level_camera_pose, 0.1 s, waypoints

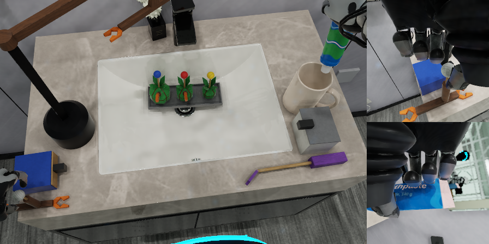R 292 393 415, 63 50 60, 74 -15 -65, 44, tips -13 -69 150, -13 -128 147, 6 -80 107, 19 -83 99, 33 -86 91. L -305 576 130, 8 100 -1, 13 0 99, 33, tips -7 70 147, -9 118 145, 7 78 106, 19 80 98, 33 85 91. Camera 669, 0 90 44, 100 0 0
R573598354563550560574485435044t500500500i500500500m500500500r500500500l500500500 L424644282508600499513500599033t500500500i500500500m500500500r500500500l500500500

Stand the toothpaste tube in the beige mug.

R573595354562548562574489434024t500501500 L424644282508600499513500599036t500501500i500499500
